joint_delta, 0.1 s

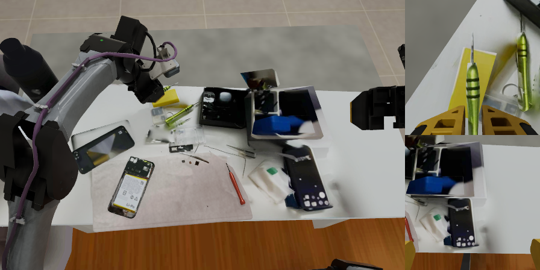R joints -13 77 97 -82 -5 -10, 279 -358 308, 47 -2 -88, -3 -100 0, 93. L joints -22 145 132 -58 16 35, 509 59 63, 20 -37 -91, -87 -50 1, 9. Camera 54 -4 719, 43 -7 -90, -8 -100 4

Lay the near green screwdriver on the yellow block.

L500503489513500500496
